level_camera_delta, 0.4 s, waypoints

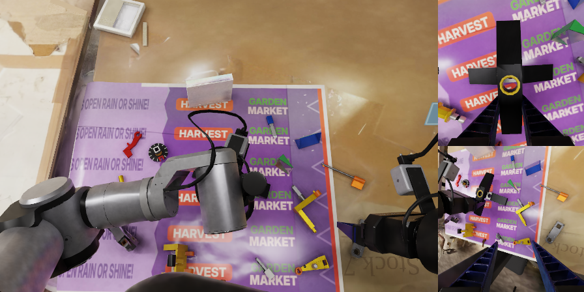R 242 644 90, -36 87 34, 93 35 11, 61. L 19 799 189, 9 96 27, 95 0 -31, 36. Camera 862, 0 94 34, 100 0 0

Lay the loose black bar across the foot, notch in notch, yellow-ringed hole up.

R500500500500500500499 L502510505501498499464
